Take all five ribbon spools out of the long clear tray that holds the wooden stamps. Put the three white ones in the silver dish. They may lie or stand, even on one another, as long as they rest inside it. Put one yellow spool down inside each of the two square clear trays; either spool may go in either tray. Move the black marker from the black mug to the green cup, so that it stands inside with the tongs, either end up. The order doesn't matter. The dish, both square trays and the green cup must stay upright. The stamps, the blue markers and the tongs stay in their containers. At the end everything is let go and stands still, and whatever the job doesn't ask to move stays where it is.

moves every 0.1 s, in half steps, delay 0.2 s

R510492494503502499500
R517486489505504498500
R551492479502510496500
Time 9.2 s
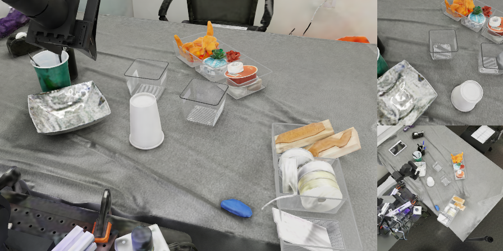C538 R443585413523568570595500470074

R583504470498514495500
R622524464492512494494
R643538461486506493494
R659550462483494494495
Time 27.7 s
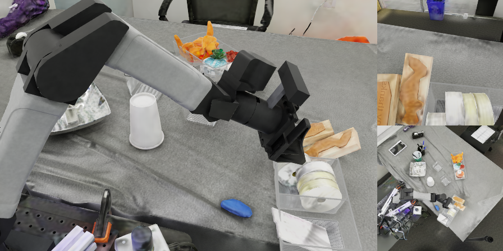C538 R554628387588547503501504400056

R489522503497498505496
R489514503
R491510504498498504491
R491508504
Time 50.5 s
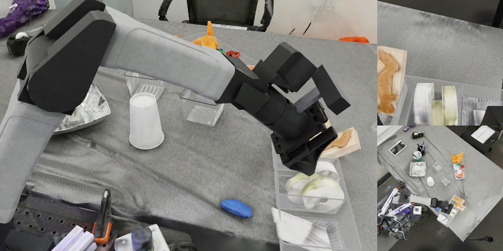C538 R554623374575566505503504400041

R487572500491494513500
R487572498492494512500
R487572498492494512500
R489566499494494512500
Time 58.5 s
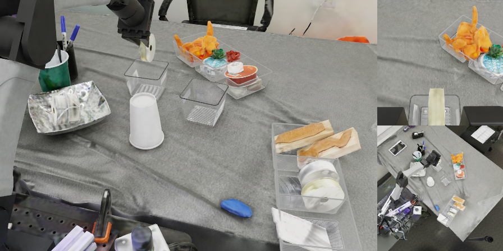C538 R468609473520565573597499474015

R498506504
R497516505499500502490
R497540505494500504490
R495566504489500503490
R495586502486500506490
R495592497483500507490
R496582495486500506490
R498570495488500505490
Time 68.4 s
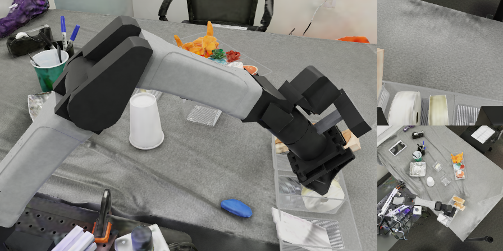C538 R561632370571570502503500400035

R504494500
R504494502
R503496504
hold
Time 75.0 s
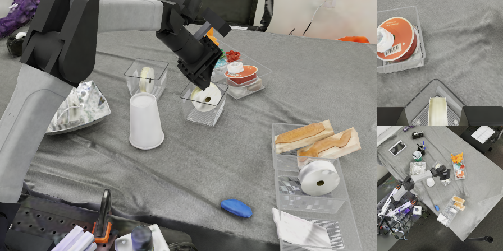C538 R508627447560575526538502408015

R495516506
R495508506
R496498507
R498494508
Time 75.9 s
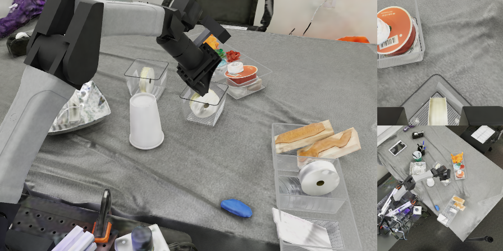C538 R507631447559576525539500408015

hold
hold
R500498500503500499518
R500498500503500499518
R500498500500500500517
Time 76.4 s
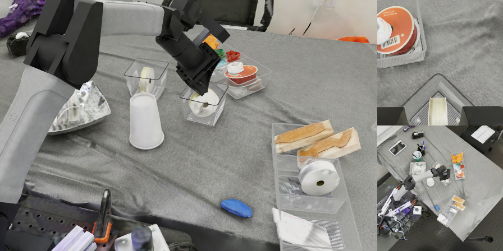C538 R507631447559576525539500408015

hold
R502486501504500497500
R503474504506500496500
R506438505511500492500
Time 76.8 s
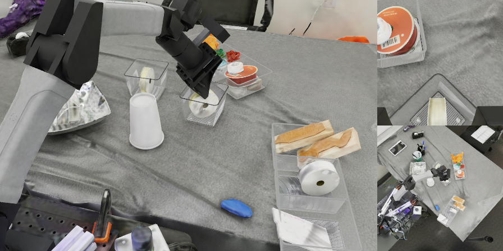C538 R507631447559576525539500408032

R508404506517500489500
R522356491524504483500
R538310474532506478500
R570316433531512475508
R605344392525518477508
R632406356514522480509
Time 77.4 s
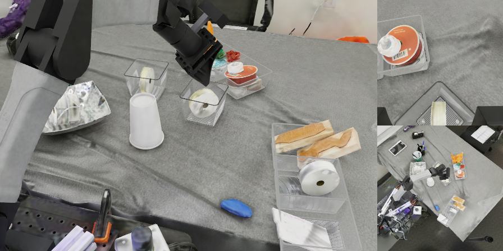C538 R509613447565569532538507408036

R638454344506522485500
R627490349499518488508
R613496362499514488506
R610492372500510487509
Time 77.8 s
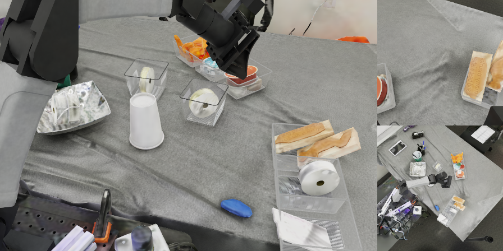C538 R532605421575563521521508403046

R616492375502510483505
R612514382500510487500
R607548388496510494500
R586578411495508502500
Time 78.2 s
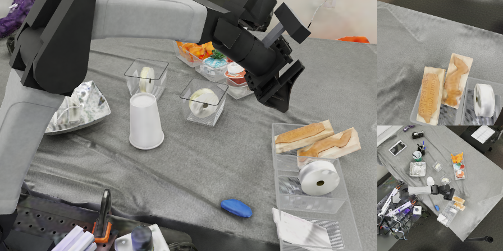C538 R550606399580559512510506401055

R570598430494504508500
R549570458497500505500
R541528476501498498500
R536488496505496491500
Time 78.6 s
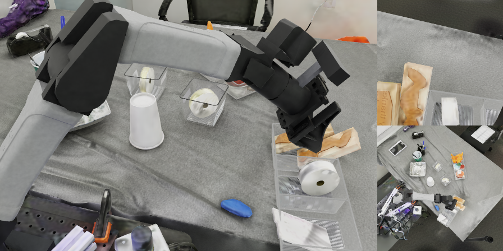C538 R559622384576565502501502400055

R532472503505494489500
R527476505505494491500
R520486501503494495500
R516492499502494496500
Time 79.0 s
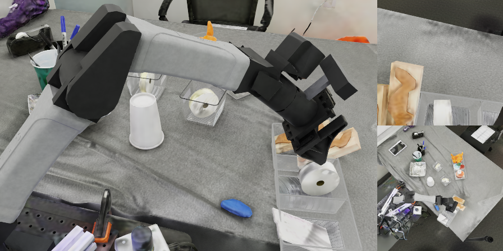C538 R562622383578563502501502400055

R516492499502496496500
R514494498
R511498497
R504502497
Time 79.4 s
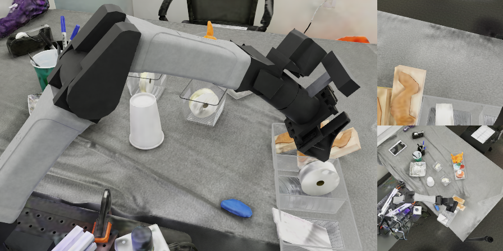C538 R563621384578562504502503400055

hold
hold
hold
hold
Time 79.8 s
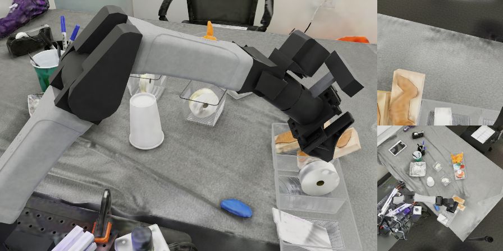C538 R564620383579561504503503400055

R502508492
R506514485499502502500
R504534484497502505500
R501552485495502509500
R497558489495502511500
R493554496495500511500
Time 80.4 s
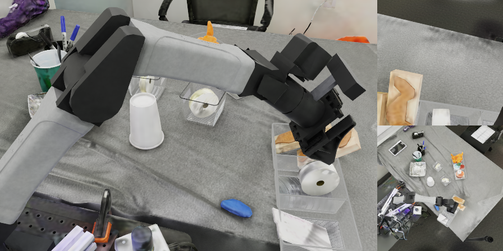C538 R565624382578562503502503400055

R495536497496500507500
R494522499
R496508498
R498504499
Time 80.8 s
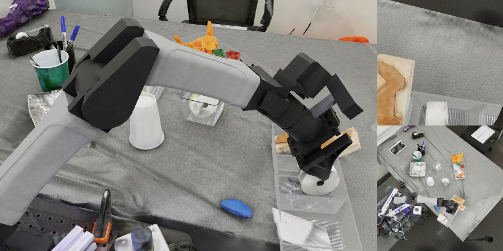C538 R564632381575566502502501400055

R496504500499500502490
R494504499498500504490
R494504499498500504494
R494504499
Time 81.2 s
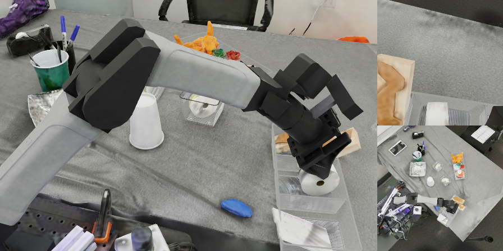C538 R564632381575566502502501400042

R494504499498500504490
R495504497498500504495
R496504500498500504489
R496504498498500504495
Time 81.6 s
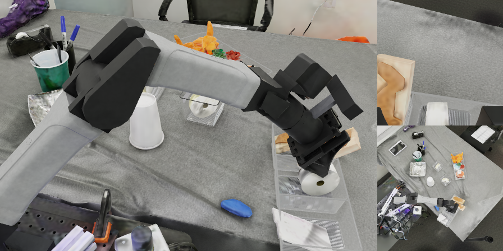C538 R564632381575566502502501400029

R496502498499500502472
R495502497499500502475
R495502497499500502477
R495500497499500502478
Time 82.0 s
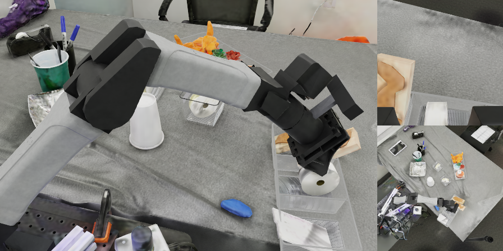C538 R564632381575566502502501400024

R496492498500502500478
R498482499501502498490
R501450498504502493490
R504420500506500488490
R507380499508502480490
R508338497512502472490
R495292506513496466490
R477266515513490462490
R427290537506476471490
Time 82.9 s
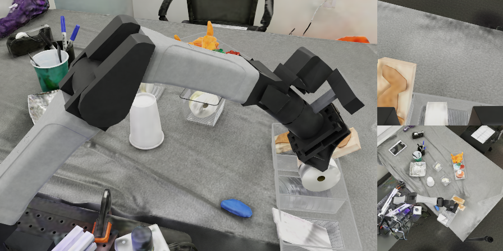C538 R564623381577563503502502400024

R383338557498464486490
R345400583489450499490
R328444599483440507490
R321472595477434511490
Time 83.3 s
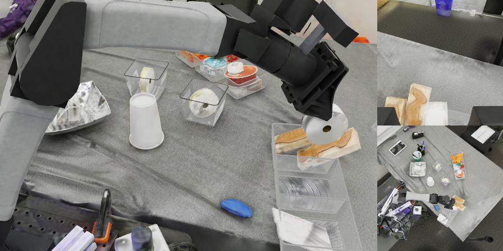C538 R553594386584553514515503401024

R324476585475432510490
R326472577476430508490
R325470574477426506490
R325474574478422504490
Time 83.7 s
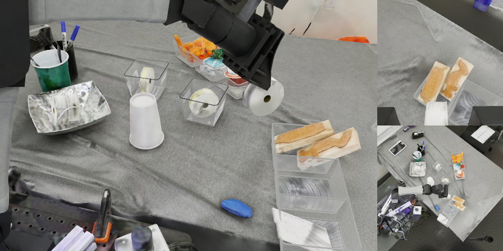C538 R527592402571562533548493412024

R325482570476420503490
R327490566476420503490
R328496565478420504490
R329498561479420502490
